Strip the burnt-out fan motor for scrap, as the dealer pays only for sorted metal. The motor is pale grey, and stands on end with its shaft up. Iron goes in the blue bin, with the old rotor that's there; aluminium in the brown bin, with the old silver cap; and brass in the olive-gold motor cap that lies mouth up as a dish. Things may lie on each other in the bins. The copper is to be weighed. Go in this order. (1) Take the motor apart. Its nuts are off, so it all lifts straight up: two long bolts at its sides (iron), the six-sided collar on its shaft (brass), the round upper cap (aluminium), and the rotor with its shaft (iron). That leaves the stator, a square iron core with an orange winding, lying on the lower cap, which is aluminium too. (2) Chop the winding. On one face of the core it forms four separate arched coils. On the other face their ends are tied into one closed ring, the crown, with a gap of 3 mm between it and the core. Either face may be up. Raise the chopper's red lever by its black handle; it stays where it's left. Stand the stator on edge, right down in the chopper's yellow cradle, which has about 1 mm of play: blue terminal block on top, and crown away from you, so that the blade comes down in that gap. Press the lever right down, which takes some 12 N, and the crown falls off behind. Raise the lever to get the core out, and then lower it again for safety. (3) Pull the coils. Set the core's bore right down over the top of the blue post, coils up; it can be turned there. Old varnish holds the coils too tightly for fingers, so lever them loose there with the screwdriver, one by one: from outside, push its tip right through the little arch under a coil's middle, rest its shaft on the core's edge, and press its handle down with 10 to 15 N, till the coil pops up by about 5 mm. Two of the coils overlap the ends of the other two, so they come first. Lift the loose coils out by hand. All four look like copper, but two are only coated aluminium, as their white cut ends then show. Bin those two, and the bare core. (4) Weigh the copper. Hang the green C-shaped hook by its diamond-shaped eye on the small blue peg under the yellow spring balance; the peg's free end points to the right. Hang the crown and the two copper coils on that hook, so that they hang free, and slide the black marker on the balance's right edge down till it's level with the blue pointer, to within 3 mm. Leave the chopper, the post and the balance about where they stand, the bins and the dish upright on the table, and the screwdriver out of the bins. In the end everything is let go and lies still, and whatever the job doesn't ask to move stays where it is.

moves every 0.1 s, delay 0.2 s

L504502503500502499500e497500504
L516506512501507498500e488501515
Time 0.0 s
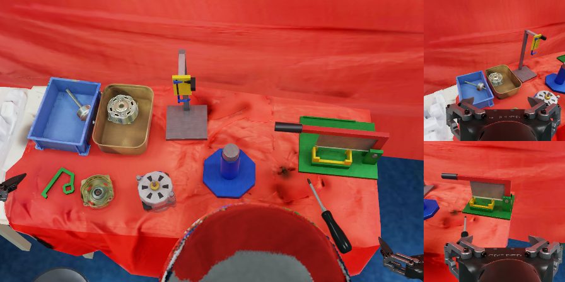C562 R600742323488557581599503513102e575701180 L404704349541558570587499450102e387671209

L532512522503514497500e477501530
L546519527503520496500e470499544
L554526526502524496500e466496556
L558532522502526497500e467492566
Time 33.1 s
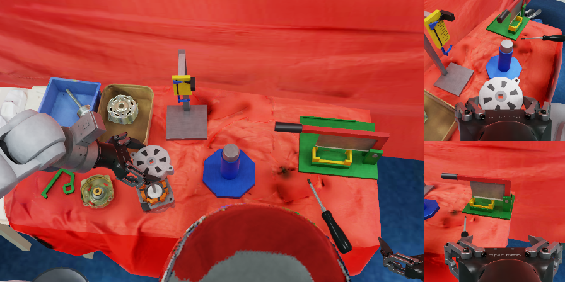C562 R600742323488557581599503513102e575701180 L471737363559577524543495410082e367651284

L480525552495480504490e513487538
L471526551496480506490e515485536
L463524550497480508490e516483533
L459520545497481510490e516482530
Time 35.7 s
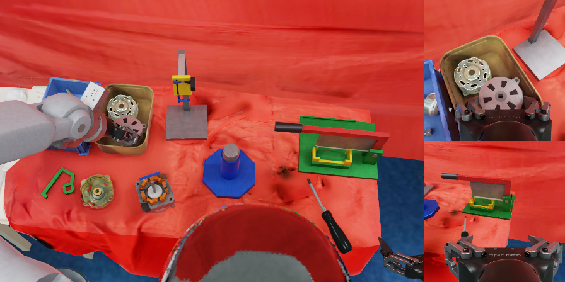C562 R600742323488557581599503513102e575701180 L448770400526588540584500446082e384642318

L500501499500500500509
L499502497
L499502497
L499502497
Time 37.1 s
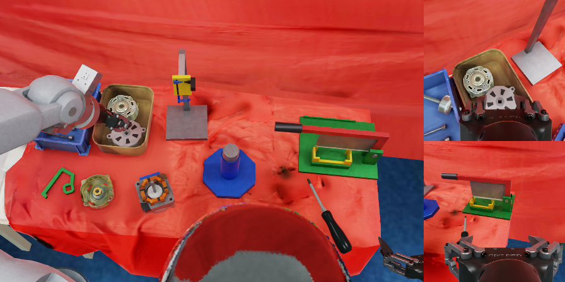C562 R600742323488557581599503513102e575701180 L448751400526588540584499446043e379636310

hold
hold
hold
hold
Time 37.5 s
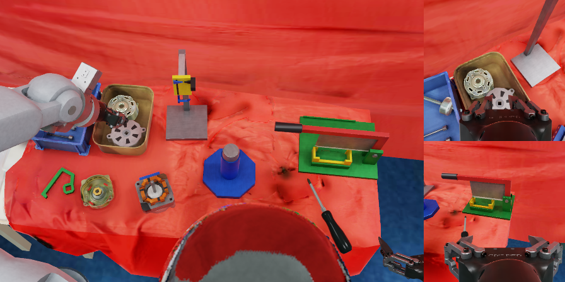C562 R600742323488557581599503513102e575701180 L447752399525588540584500446031e379634310

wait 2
L499498501501500499500e499500498
L493494506503500497500e494500491
L485489511507501494500e489502482
L478484514510502491500e484504473
L477483510511504489500e481508467
L480483502513507488500e481513463
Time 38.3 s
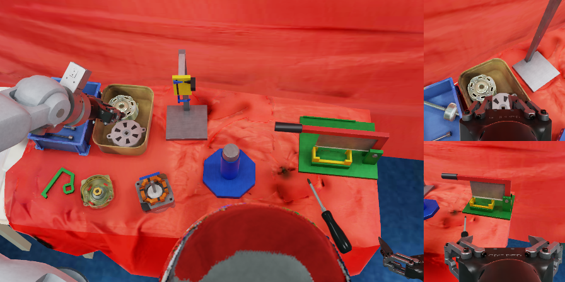C562 R600742323488557581599503513102e575701180 L444747403534581547583498444031e376636303

L486486489513511487500e481519461
L496492474511515487500e484527461
L507499461511519487500e487533465
L518506449510523488500e491537470
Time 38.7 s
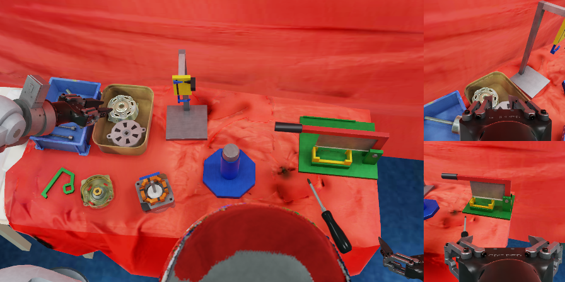C562 R600742323488557581599503513102e575701180 L440740398558562553570495429031e369643288

L525513439508525489500e495541475
L530515437507525490500e498540481
L530517438506524492500e501536487
L526515445505521494500e503530492
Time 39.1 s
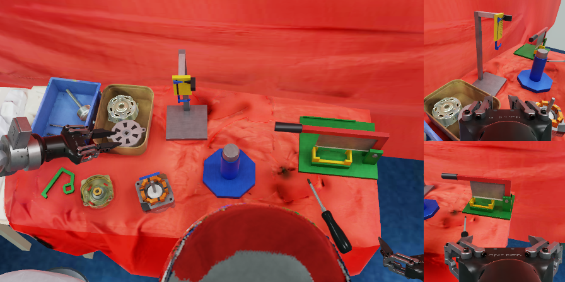C562 R600742323488557581599503513102e575701180 L452744373584544533538497407031e366658278

L519513457503516496500e503523495
L511508475502510498500e502514498
L504503492501504499500e501506500
L500501500
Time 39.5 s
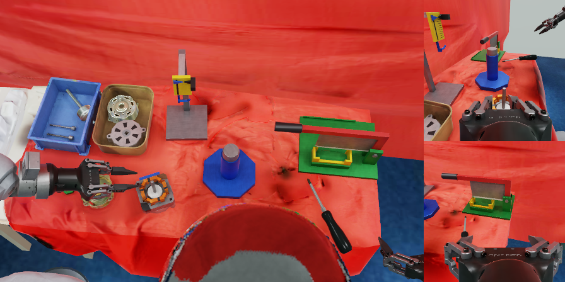C562 R600742323488557581599503513102e575701180 L461749354592537513514501401031e367668275

hold
hold
hold
hold
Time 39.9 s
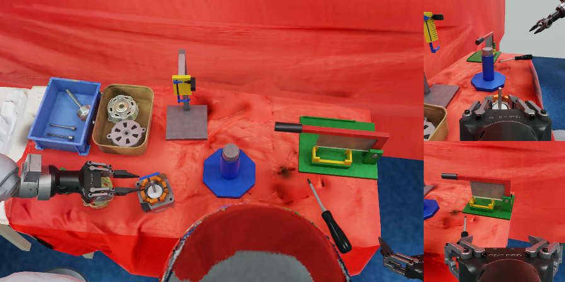C562 R600742323488557581599503513102e575701180 L461749354592537512513501401031e367670275

L509504501
L518507502
L521507501
L519505501
L516504501
L514504501
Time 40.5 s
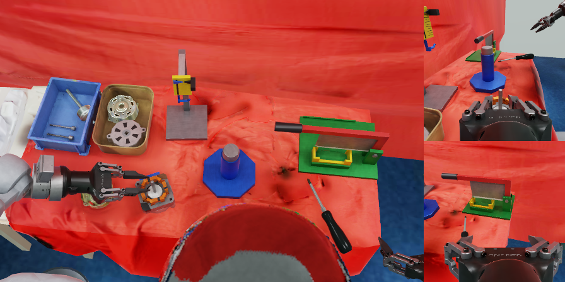C562 R600742323488557581599503513102e575701180 L468752355592537512513501401031e369676274

L507502501500500501469
L502500500500500500469
L500499500500500500481
L500500500500500500493
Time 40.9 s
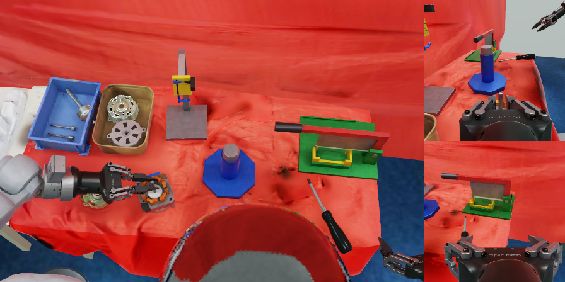C562 R600742323488557581599503513102e575701180 L471753355592537512513501401009e370679274

L501500500500500500493
L501500500500500500493
L500492500
L500484500
L501467500
L502455499
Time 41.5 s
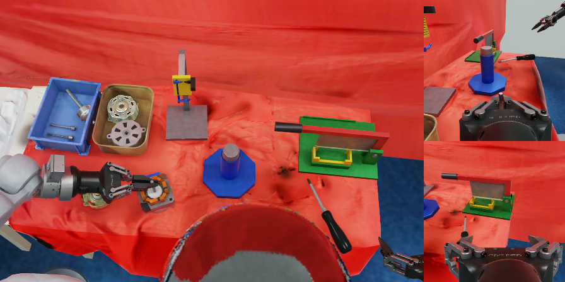C562 R600742323488557581599503513102e575701180 L471750356592537512513500401009e369674275

L503450498
L503452496
L503453496
L503454496
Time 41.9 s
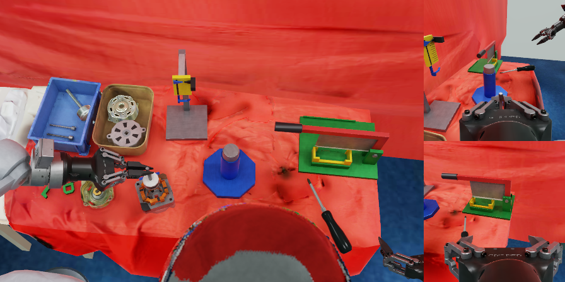C562 R600742323488557581599503513102e575701180 L470731356592537513514501401009e367652280

L502475494
L502493496
L502501498
L502498500
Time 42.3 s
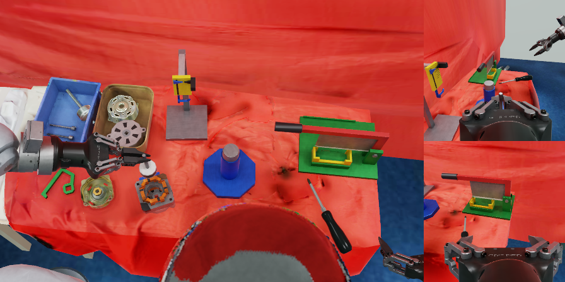C562 R600742323488557581599503513102e575701180 L470720355592538512513501401009e370630286

hold
hold
L502498500
L501498500
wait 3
L496502503501500502493e501497502
L483511510502502507493e504493506
L463521520504504514493e507488513
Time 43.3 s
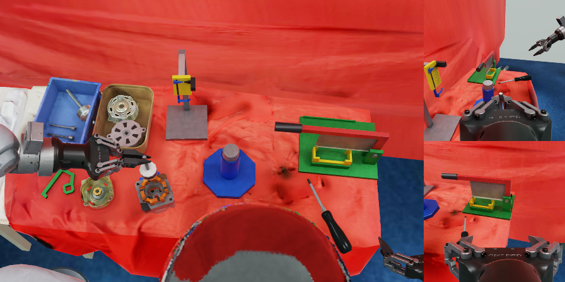C562 R600742323488557581599503513102e575701180 L470720355592538512513501401009e371629287

L445528531505506521493e511484520
L433530541505507526493e515483527
L427526551506509528493e520485535
L426521558506510529493e524490542
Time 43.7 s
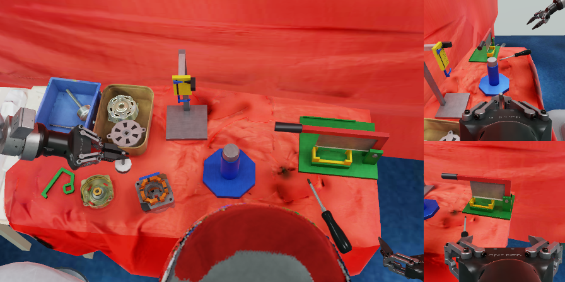C562 R600742323488557581599503513102e575701180 L451730365579562506501509400009e375625295

L433515564505511529493e527496547
L445511566504511527493e530505550
L459509567503509524493e532513549
L471510561502508521493e532520547
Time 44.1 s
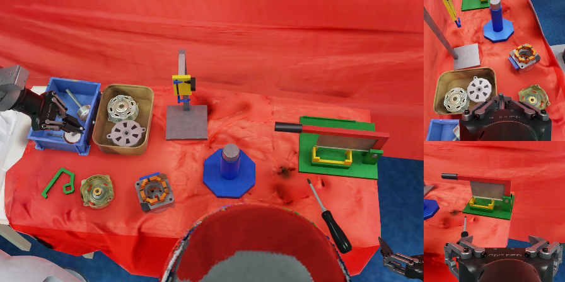C562 R600742323488557581599503513102e575701180 L424738388547588499478510403009e386623312

L483512553501506517493e531525541
L491515543500504513493e528528534
L496516532500502510493e523527527
L497514522500501507493e517522518
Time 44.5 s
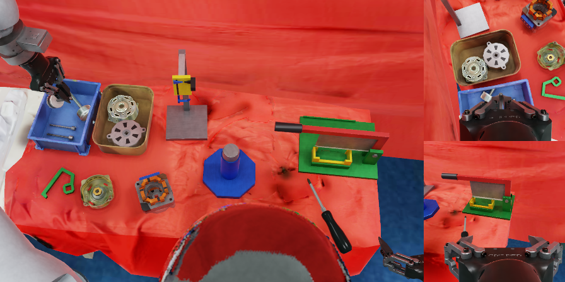C562 R600742323488557581599503513102e575701180 L417743408523597495465503406009e397630329

L498508513500500503493e510514510
L497503506e504506504
L497501502
hold
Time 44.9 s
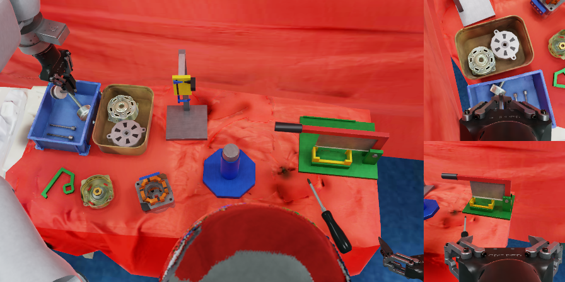C562 R600742323488557581599503513102e575701180 L416747414517598495464501407009e403637335

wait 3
L499514500
L499528500
L498534498
L498532500
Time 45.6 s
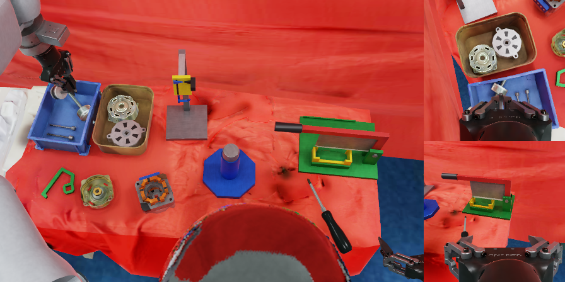C562 R600742323488557581599503513102e575701180 L417753414517598495465501406009e404640336

L498525501
L499519501
L499509501500500500517
L500502501500500500517
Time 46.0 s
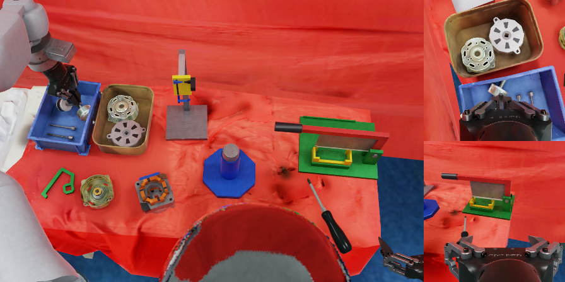C562 R600742323488557581599503513102e575701180 L416764414517598495464501407009e406646339

L500499501500500500513
hold
hold
hold
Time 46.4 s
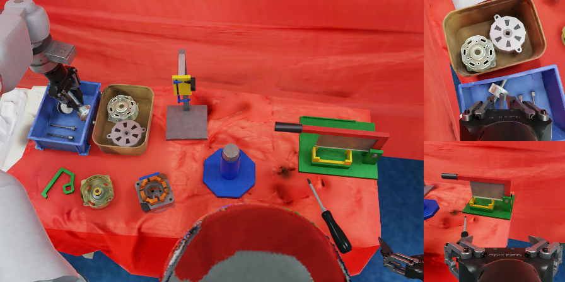C562 R600742323488557581599503513102e575701180 L416764415517598495464501407024e406646339

hold
L500488500
L500476500
L499459501501499500540
L499450499500500500540
L501468500500500500540e498479495
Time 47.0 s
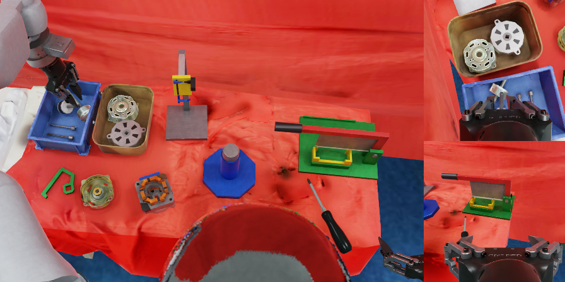C562 R600742323488557581599503513102e575701180 L416755414517598494465501406035e405642338

L502491500500500500540e502491499
L498503496499500501536
L499501499500500500523
L499501499500500500509
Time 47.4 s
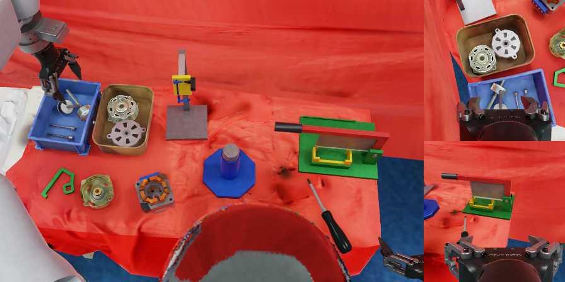C562 R600742323488557581599503513102e575701180 L416747415517598494465501406092e404636336

hold
hold
hold
hold
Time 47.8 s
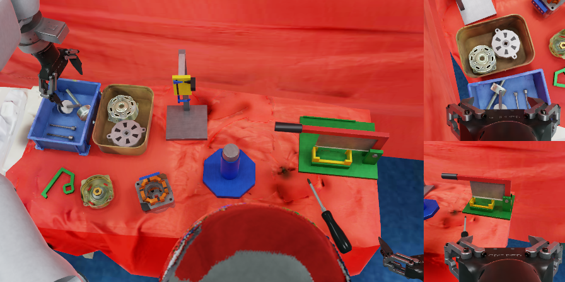C562 R600742323488557581599503513102e576701180 L416747414517598494465501406101e404636336

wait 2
R490499511502496494494
R481499521504492487494
R473496527505489486489e525499505
R473496527505489486492e529500508
R473497527505489486490
R472497527505489486493
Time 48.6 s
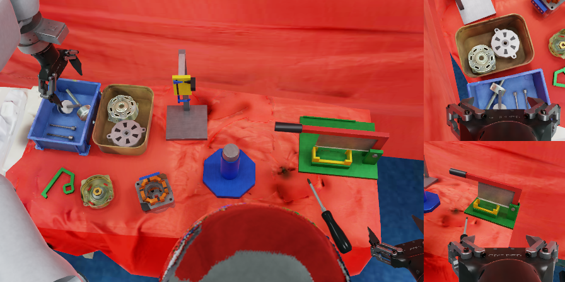C562 R593742332489555583595481525091e583702183 L416747414517598494465501406101e404636336

R473496527505489486490
R472496526505489486493
R473496526506489486491
R473497526505489486494
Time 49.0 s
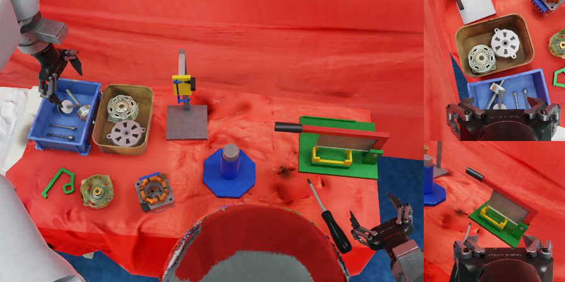C562 R583742343489552585584459536080e594705190 L416747414517598494465501406101e404636336

R474498526505490486492
R474498527505490486494
R475499526504490486492
R476498526505490486494e514516535
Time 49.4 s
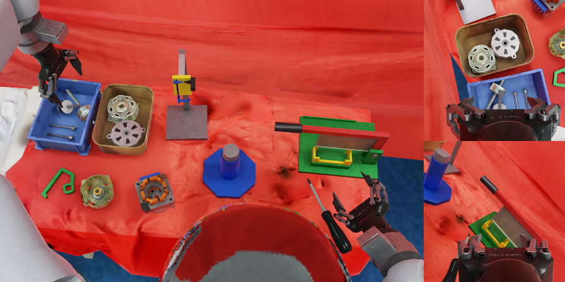C562 R573740354487548587567440544071e604710201 L416747414517598494465501406101e404636336

R476499526505490486492e509517534
R475500526504490486495
R475499527504490486493
R476498527505490486495e503515536
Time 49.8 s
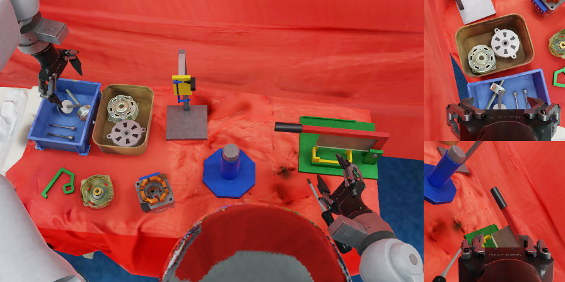C562 R563740364484545588545424547062e609715215 L416747414517598494465501406101e404636336

R486499516503494492500e493513518
R487500513502495493500
R486499516503494490500
R485499516503494492500
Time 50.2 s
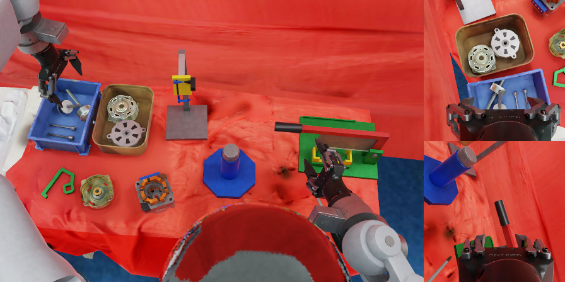C562 R556739372482543588527416547057e610720226 L416747414517598494465501406101e404636336

R491500509501496496500e490509509
R493500508501497496493e487510506
R494499509502498495493
R493500508502497496495
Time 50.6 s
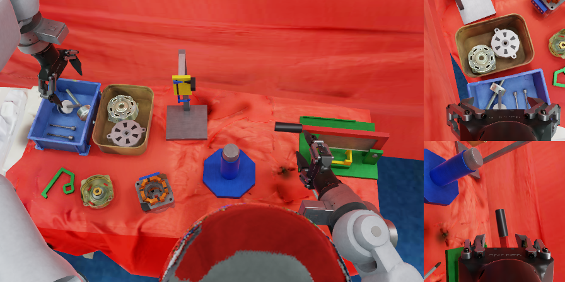C562 R552739377480542588517412545055e609722232 L416747414517598494465501406101e404636336

R493500507501497497500
R495500506501498497500
R495500505501498497500e492506504
R495501505501498497500e491507503
